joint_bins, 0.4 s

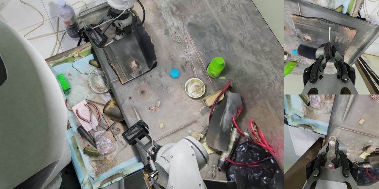R joints -36 -34 5 -111 -46 -37 58, 244 -164 55, -13 21 -97, 98 17 -9, 20. L joints -1 -48 32 -91 139 -41 38, 350 240 74, -13 -4 -99, -15 99 -2, 3. Camera 174 -215 941, 15 26 -95, 87 -50 0

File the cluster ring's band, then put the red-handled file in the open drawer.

136 135 137 125 182 149 151 0 119 144 124 133 100 133 144 0
